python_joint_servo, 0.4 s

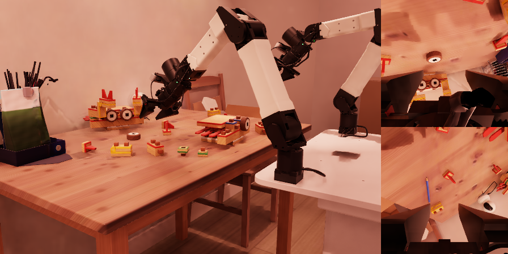R joints -5 62 53 -41 -10 30, 304 -301 204, 63 12 -76, 37 82 43, 40. L joints -16 117 80 -5 -14 3, 540 194 102, 74 4 -67, 13 97 20, 73. Camera -296 1139 334, 56 -80 -21, -82 -58 0
right.servo_j([-0.079, 1.074, 0.918, -0.712, -0.167, 0.523])
right.gripper.move(0.040)
left.servo_j([-0.271, 2.049, 1.397, -0.086, -0.241, 0.046])
left.gripper.move(0.073)

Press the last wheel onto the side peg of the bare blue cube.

right.servo_j([-0.181, 1.030, 0.897, -0.661, -0.218, 0.474])
left.servo_j([-0.305, 2.266, 1.599, -0.067, -0.308, -0.172])
left.gripper.move(0.074)
